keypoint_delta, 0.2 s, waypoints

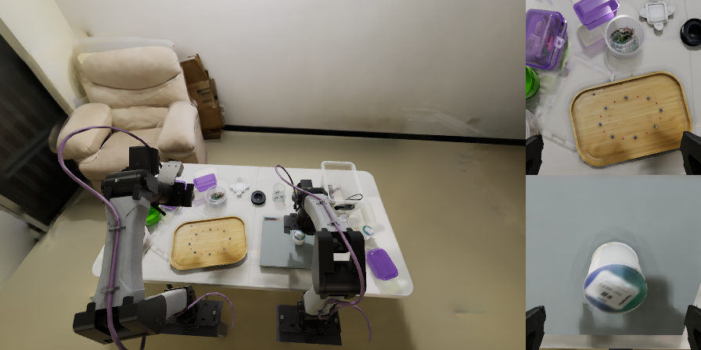R 153 773 351, 0 100 -2, 100 0 -4, 90. L -268 556 373, 4 88 48, 100 -1 -6, 90. Camera 875, 0 77 64, 100 -1 0

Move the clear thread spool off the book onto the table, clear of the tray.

R500537496500500503500500503
